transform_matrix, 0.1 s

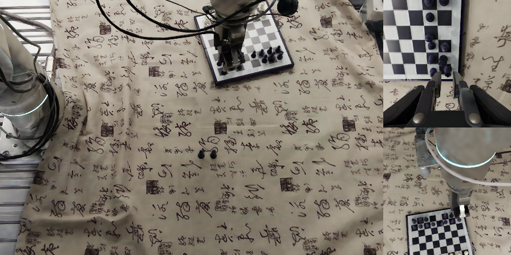R 437 120 58, 0 1 -100, 24 -97 -1, 17. Camera 357 -353 836, -1 37 -93, 100 -1 -1
matrix: 0.970 0.243 0.004 0.437 0.243 -0.970 0.008 0.120 0.006 -0.006 -1.000 0.058; gripper: 0.017

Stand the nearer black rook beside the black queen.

matrix: 0.970 0.244 0.000 0.435 0.244 -0.970 0.005 0.118 0.001 -0.005 -1.000 0.047
